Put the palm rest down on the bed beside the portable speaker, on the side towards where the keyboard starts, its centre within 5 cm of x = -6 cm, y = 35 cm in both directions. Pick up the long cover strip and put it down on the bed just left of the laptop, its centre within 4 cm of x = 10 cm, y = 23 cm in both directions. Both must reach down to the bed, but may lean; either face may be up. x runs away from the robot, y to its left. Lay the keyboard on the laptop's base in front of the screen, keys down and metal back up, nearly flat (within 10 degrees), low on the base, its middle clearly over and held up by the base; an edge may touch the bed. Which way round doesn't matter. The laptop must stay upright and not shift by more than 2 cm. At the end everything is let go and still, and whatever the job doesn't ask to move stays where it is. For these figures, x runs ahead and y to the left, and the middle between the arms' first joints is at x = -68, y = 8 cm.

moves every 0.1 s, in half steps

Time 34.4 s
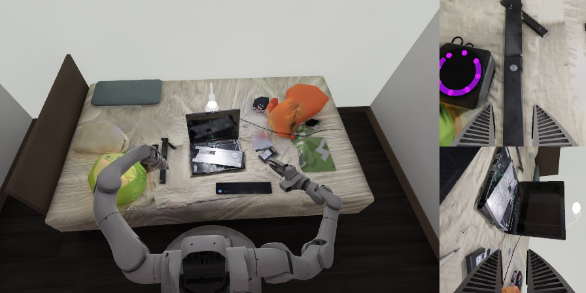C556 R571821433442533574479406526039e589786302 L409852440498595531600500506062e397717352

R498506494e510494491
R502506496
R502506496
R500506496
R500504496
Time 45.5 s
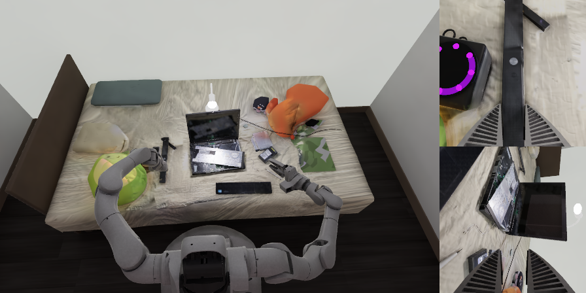C556 R571822432442534574479406527039e591786301 L409856440499595531600499505034e397720352

L502488500
L500492500
L500496500
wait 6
L504496502
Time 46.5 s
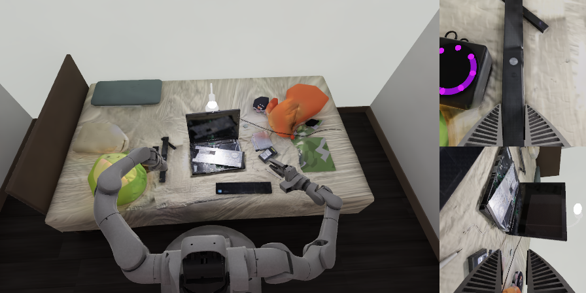C556 R571822432442534574479406527039e591786301 L410855440499595531600499505034e396719352

L506494502
L512490505
L520486507
L533486512
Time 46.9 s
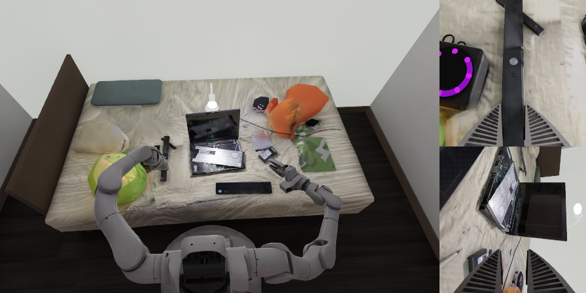C556 R571822432442534574479406527039e591786301 L412853441499595531600499505034e397719352

L543488516500498500490
L553492523500494500490
L561498523500494500490
L565502525500494502490
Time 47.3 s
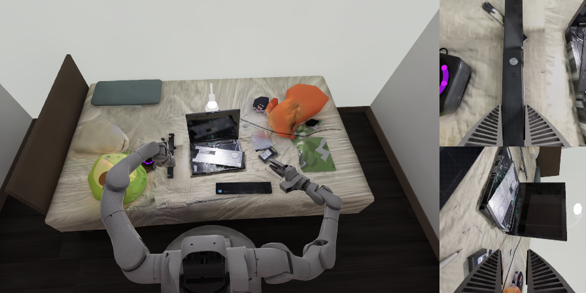C556 R571822432442534574479406527039e591786301 L423851445498595531600499509034e404720355

L565504525500494502490
L541504516e528520509
L537506514e524520507
L530514507500496502490
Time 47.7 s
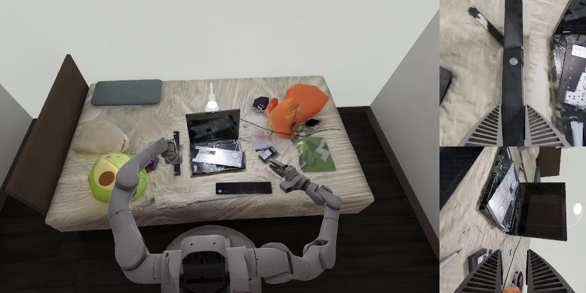C556 R571822432442534574479406527039e591786301 L432851449497595531599499512034e412723358

L528510507
L528510509
L523510511
L524512505
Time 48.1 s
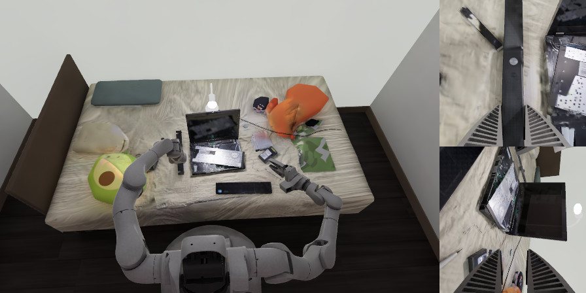C556 R571822432442534574479406527039e591786301 L437852451496595532599500513034e417725359

L518514501
L514516501
L510516500
L506512498
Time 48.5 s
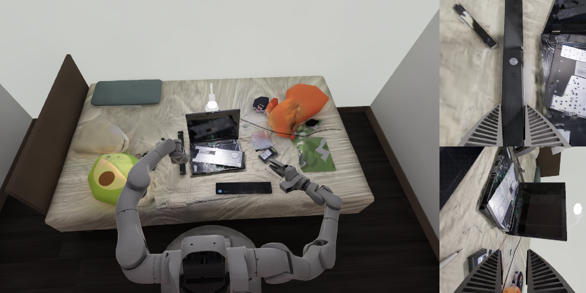C556 R571822432442534574479406527039e591786301 L439854451497595531599499513034e421727359

L502512498
L500514498
L498514498
L496512500
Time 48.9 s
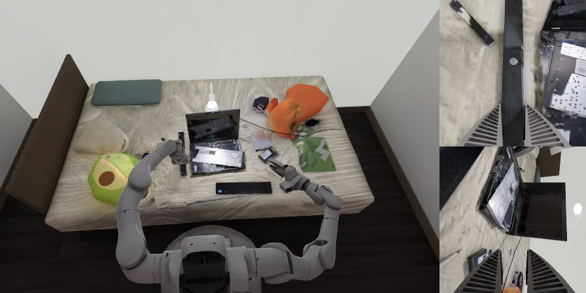C556 R571822432442534574479406527039e591786301 L440856451497595531599498513034e421728359

L496510500
L498508498
L498506498
L496504500
L496504500
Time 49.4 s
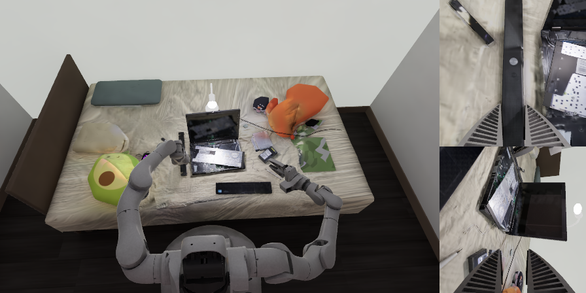C556 R571822432442534574479406527039e591786301 L440856451497595531599499513034e422729359

L496504500
L498504500
hold
hold
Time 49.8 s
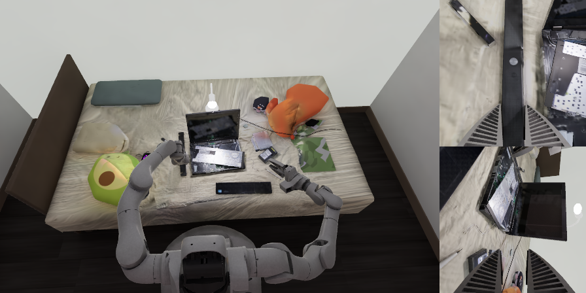C556 R571822432442534574479406527039e591786301 L439857451497595531599499513034e422729359

hold
hold
L500500500500500500522
L500500500500500500522
L500500500500500500516
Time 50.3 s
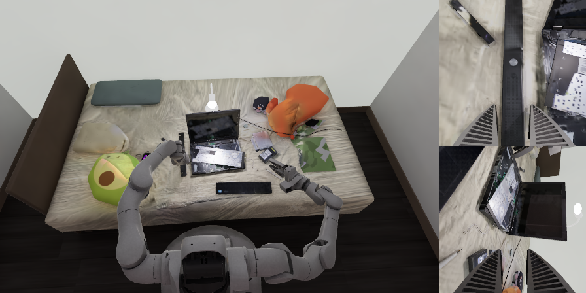C556 R571822432442534574479406527039e591786301 L439857451497595531599499513052e422729359

hold
hold
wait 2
L500492500
L500486498
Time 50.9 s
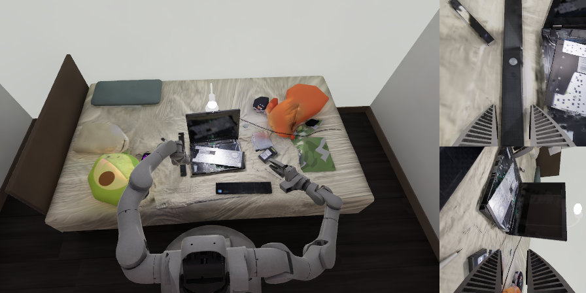C556 R571822432442534574479406527039e591786301 L439857451497595531599500512053e421728359

L502466494
L506448492
L519440487502508498500
L529440479502516498500
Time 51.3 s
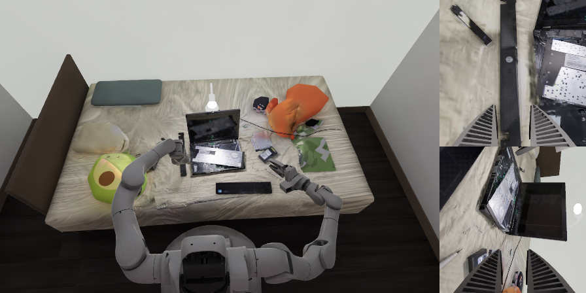C556 R571822432442534574479406527039e591786301 L442849447498595530600499508053e415722358

L545452474502524498500
L553464475504530500500
L541480482502520500500
L541484480502522498500e482494495
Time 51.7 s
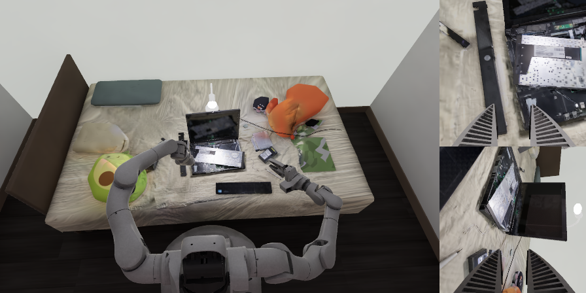C556 R571822432442534574479406527039e591786301 L451843443503595532600499491053e410717357

L553486473502530498500e482494495
L545494472500524498500
L547492474500524500500
L559484473502530500500
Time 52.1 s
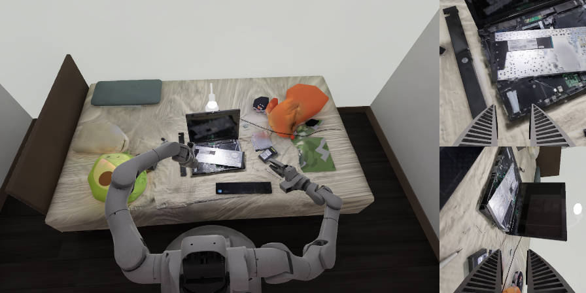C556 R571822432442534574479406527039e591786301 L460842437510594532596499473053e409716357

L549486476502524498500
L549488476502526498500
L557486473502532498500
L547488476502524500500
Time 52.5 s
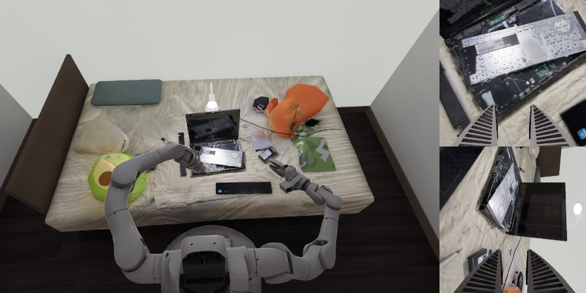C556 R571822432442534574479406527039e591786301 L471840432517594530589499455053e410714357

L547488476502524500500e502500500
L559488473502532500500e506502502
L550496470500524498500
L550498470500524498540
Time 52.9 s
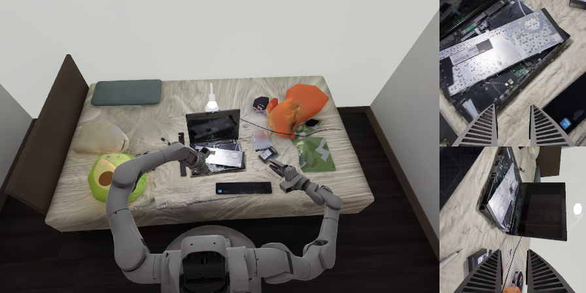C556 R571822432442534574479406527039e591786301 L480838428522593528580500440061e411714357

L562496471500532500540
L551496476500524500538
L551500482502524500519
L561506483502532500510
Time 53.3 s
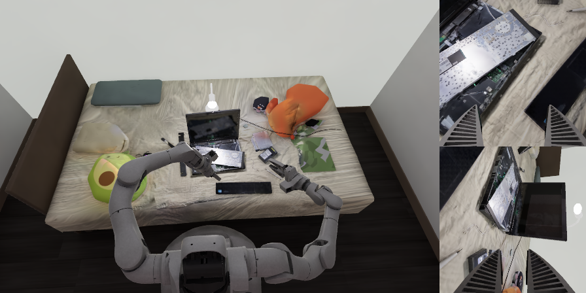C556 R571822432442534574479406527039e591786301 L491839423527593524566500425106e416713358

L553504483500524500500
L551504484500524500500
L561510485500530500500
L555506489500524498500e534512504
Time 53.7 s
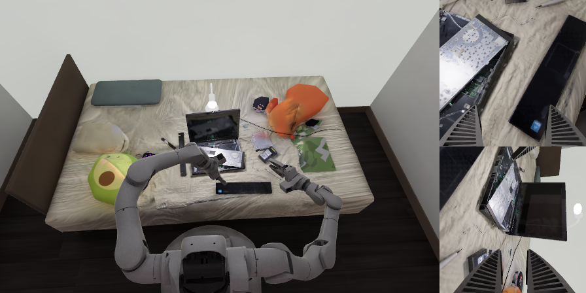C556 R571822432442534574479406527039e591786301 L501841420531593518551500414106e424714359

L561504489502524498500e536514504
L563516479500530500500
L555512481498524500500
L561508485500524498500
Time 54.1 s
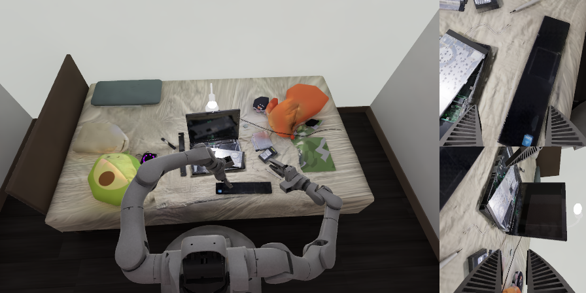C556 R571822432442534574479406527039e591786301 L511843417533594512535500406106e433716359

L569510485502532498500
L561508485500526498500
L557508487500522498500
L555512487500524498500e546524492
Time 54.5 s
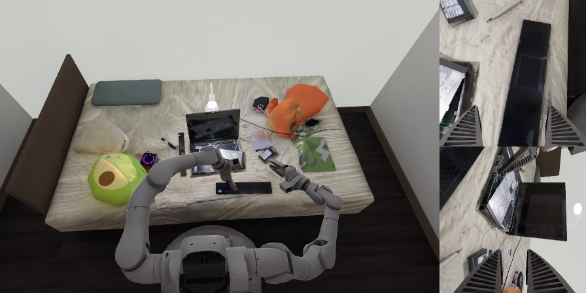C556 R571822432442534574479406527039e591786301 L521845415535594506518500402106e443718358

L557512485500524498500
L539508486500514498500
L530508491500510498500
L526512495500510498500
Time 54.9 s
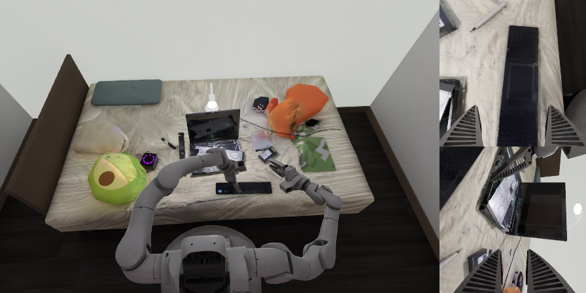C556 R571822432442534574479406527039e591786301 L527848413535594502508500400106e450722357

L526512493500510498500
L524510491500508498500
L520506495500508498500
L514504497
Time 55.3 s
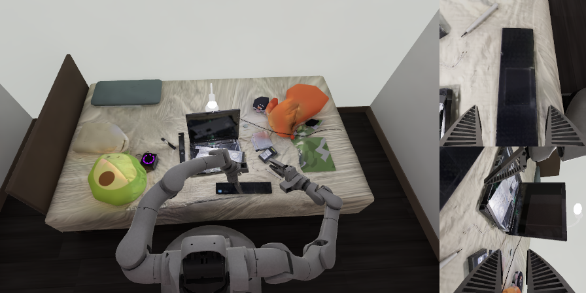C556 R571822432442534574479406527039e591786301 L531850412536593500503499400106e455725355

L512504499
L510508496500504498500
L510510496
L510510498
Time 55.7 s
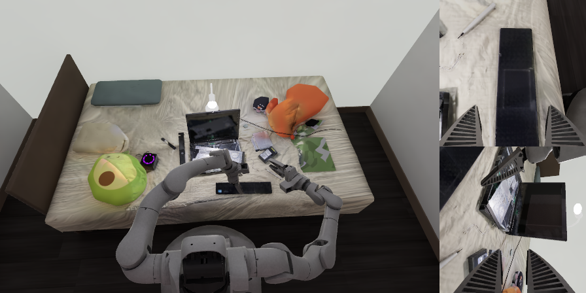C556 R571822432442534574479406527039e591786301 L532851411536593500501499400106e456726354

L508504498
L506500498
L504498498
L504498498
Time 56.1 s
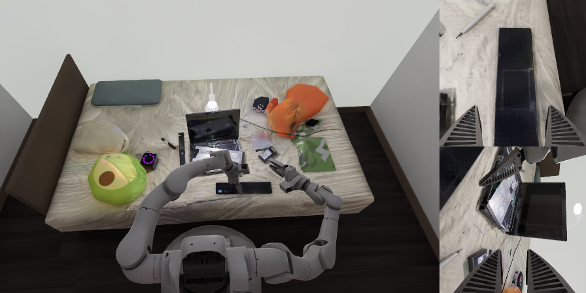C556 R571822432442534574479406527039e591786301 L532852411536593499501499400106e457727354

L504498500
L504498502
hold
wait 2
L500500496502500506500
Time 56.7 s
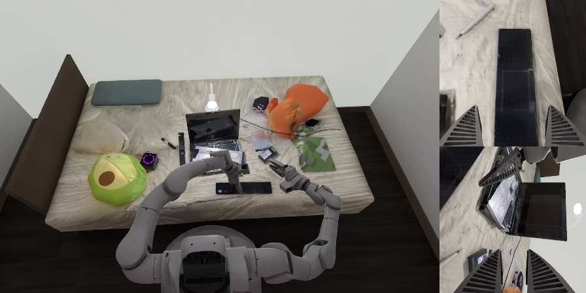C556 R571822432442534574479406527039e591786301 L533852411536593500500499400107e457727354

L500502492502500510500
L498506492500498510500
L496508496500498506500
L496514496
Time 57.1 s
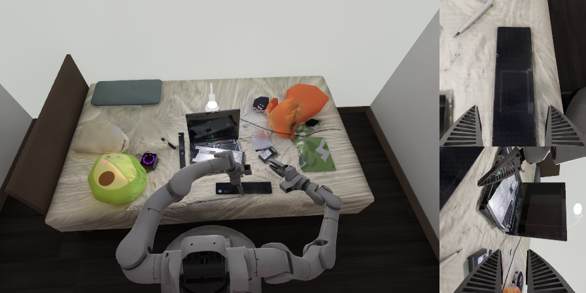C556 R571822432442534574479406527039e591786301 L533852410532595500501500400107e461727352

L496518498
L496518498
L498516496
L498516496
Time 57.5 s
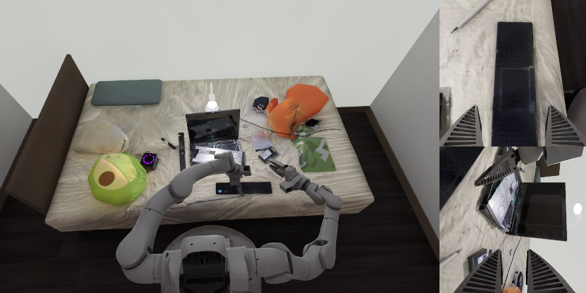C556 R571822432442534574479406527039e591786301 L533855410532595501502500400107e462729351

L500514496
L500512496
L500512496e496518500
L498510496e494516502
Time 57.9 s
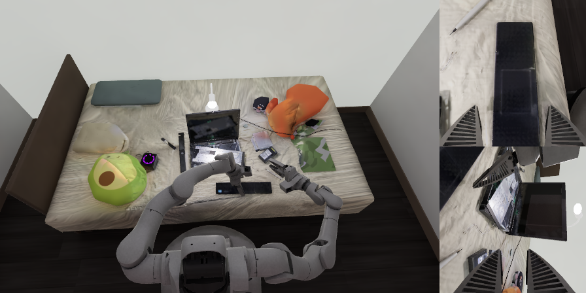C556 R571822432442534574479406527039e591786301 L534857410532595501501501400107e463731351

L492514492
L492508496
L496504496
L496502496
L496502496
L498502496
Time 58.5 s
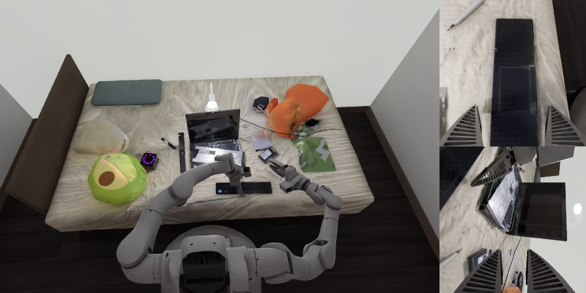C556 R571822432442534574479406527039e591786301 L533858410532595501501500400107e462732351

L498502498
hold
hold
hold
hold
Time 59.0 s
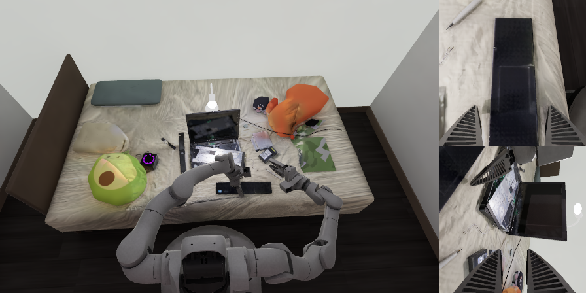C556 R571822432442534574479406527039e591786301 L533858410532595500501500400107e462732351

L500500500500500500460
L500500500500500500460
L500500500500500500460
L500500500500500500460
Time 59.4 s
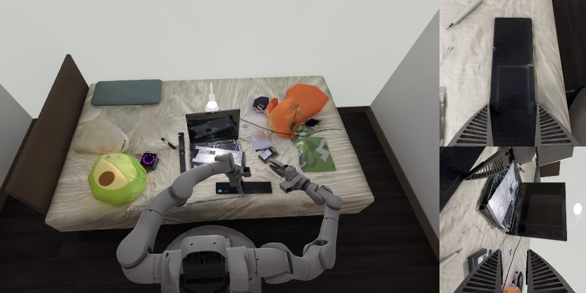C556 R571822432442534574479406527039e591786301 L533858410532595500501500400070e462732351

L500500500500500500460
L500500500500500500460
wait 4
L500498498
L500496494
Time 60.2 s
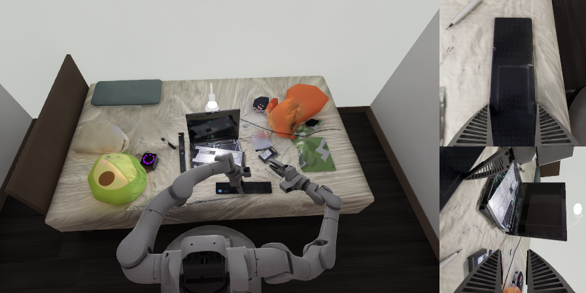C556 R571822432442534574479406527039e591786301 L533858410531595500501500400070e461731352

L496484490
L493474486
L476456493500490500490
L460446498500484500490
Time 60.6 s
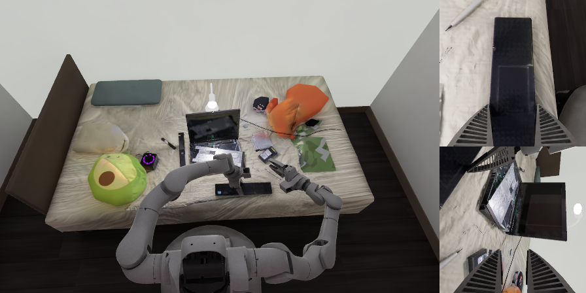C556 R571822432442534574479406527039e591786301 L530853406532595501505499400070e453726355

L439450509502478500490e402468529
L429458515502474500490e399484523
L437476509500478502490
L435492509498476502490
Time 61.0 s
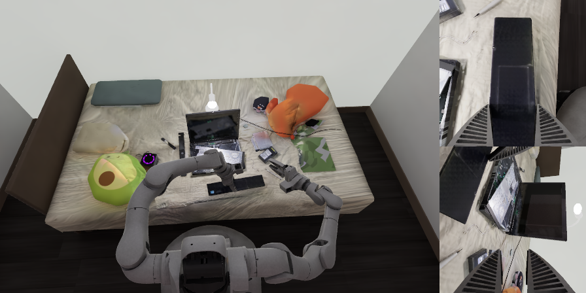C556 R571822432442534574479406527039e591786301 L519845408531595507520500402070e436722359

L433494513498472500490
L431498513500474500490
L431500511500474500490
L427502510498472500490
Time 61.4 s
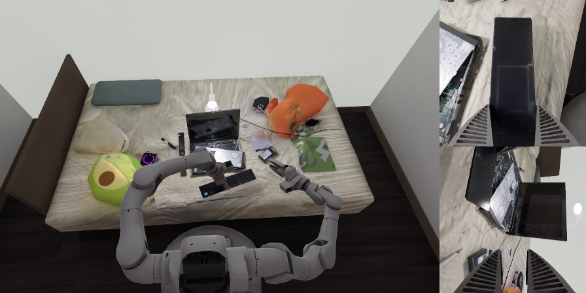C556 R571822432442534574479406527039e591786301 L506844411529595512538500408070e424724360

L431504511498474500490
L431504513500474500490
L429504513500472500490
L433504511500474500490
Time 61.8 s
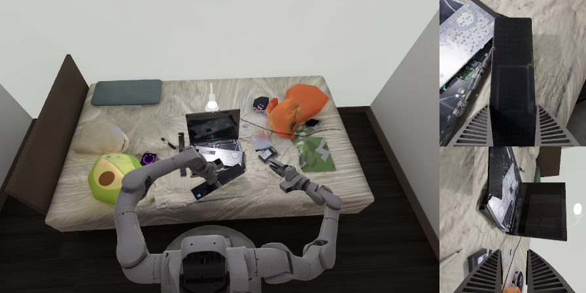C556 R571822432442534574479406527039e591786301 L493845414526595518555500416070e412728358

L433504511498474500490
L427502512498472500490e453496486
L431502513500474500490e459490486
L437494523504474500490
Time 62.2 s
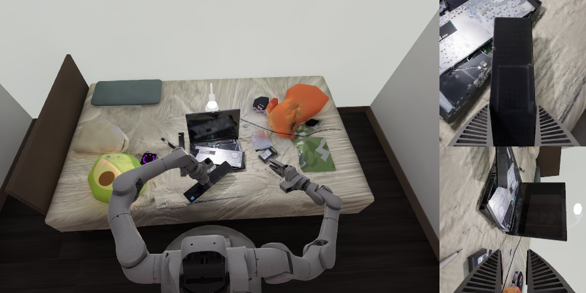C556 R571822432442534574479406527039e591786301 L480846415522595521569500428070e404728355

L433492525502472498490
L439496519502474498490
L437498519502474498490
L433498517500472498490
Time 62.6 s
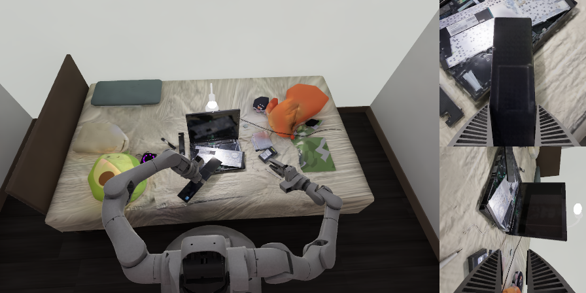C556 R571822432442534574479406527039e591786301 L467846418518595525581500441070e396729352

L435498519500472500490
L437498519502472500490
L433498519502470498490
L437498517500474498490
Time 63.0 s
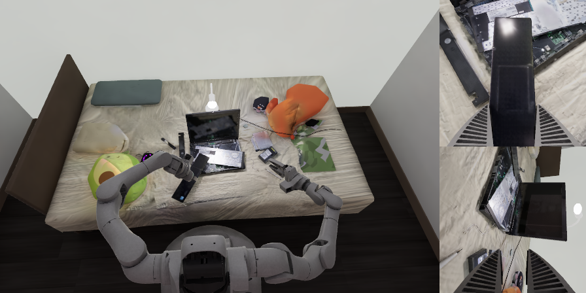C556 R571822432442534574479406527039e591786301 L454846421513595528590500457070e390730348

L435498517500474500490
L431496521502470500490
L435498519502472498490
L435498517502472498490
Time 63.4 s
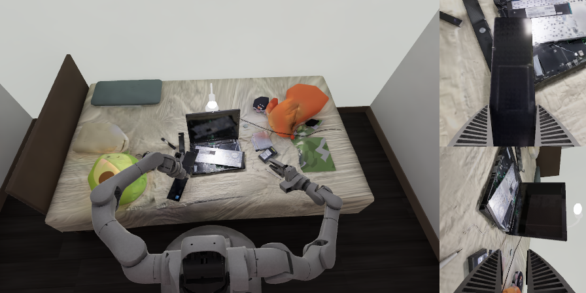C556 R571822432442534574479406527039e591786301 L441847424508595530597500475070e385730345

L429498517500470500490
L435496517500472500490
L435500519502474500490
L429504519502474500490
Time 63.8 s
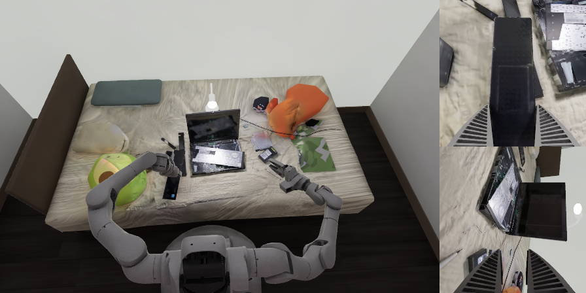C556 R571822432442534574479406527039e591786301 L428847427502595531600500492070e382730342

L441504515502478500490
L449508514500484498490
L455514512500488498490
L461514510500490500490
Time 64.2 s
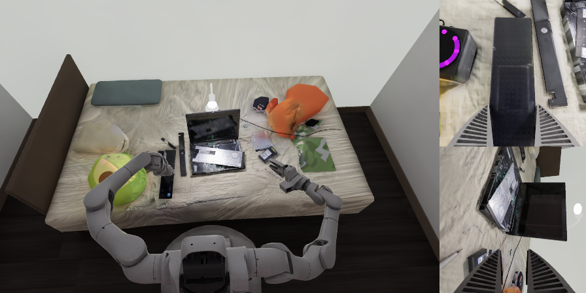C556 R571822432442534574479406527039e591786301 L418850429500595531600500502070e380731340

L474518507502494500490
L482518507
L484520503e504494504
L488514505e506492506
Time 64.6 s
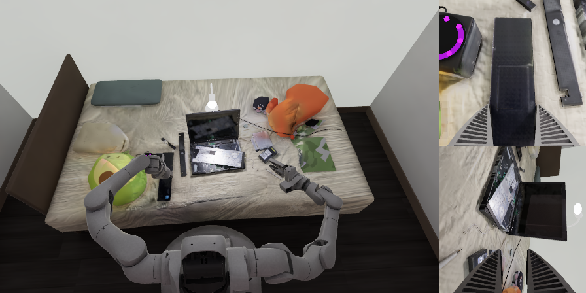C556 R571822432442534574479406527039e591786301 L415855427499595530600500504070e380732340

L493498518
L497500514
L500506508
L500508506
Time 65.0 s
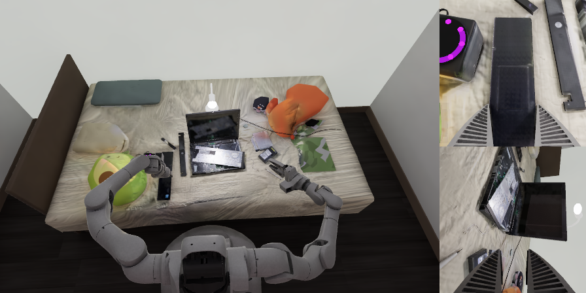C556 R571822432442534574479406527039e591786301 L415856429499595531600499504070e381731341

L498506506
L498504504
L498506504
L500504504
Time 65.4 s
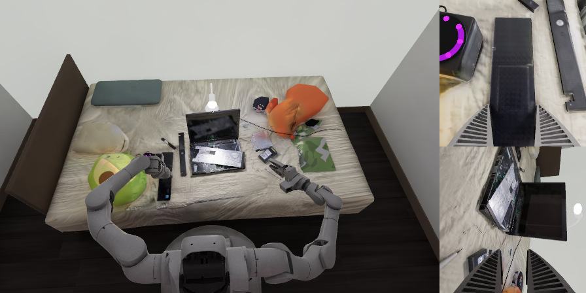C556 R571822432442534574479406527039e591786301 L415857429499595531600499504070e381732341

L500500506
L500498506
L498498506
L498496506
L498496504
L500498504
hold
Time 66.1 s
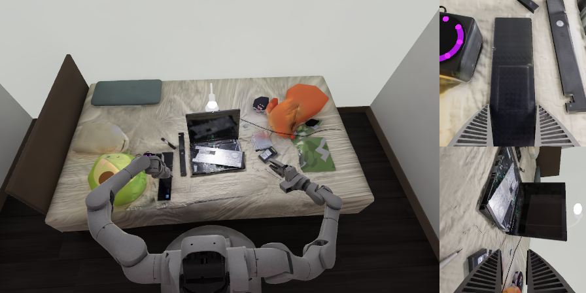C556 R571822432442534574479406527039e591786301 L415857429499595531600499504070e381732341

hold
hold
L500498500500500500523
L498500500500500500523
L500500500500500500522
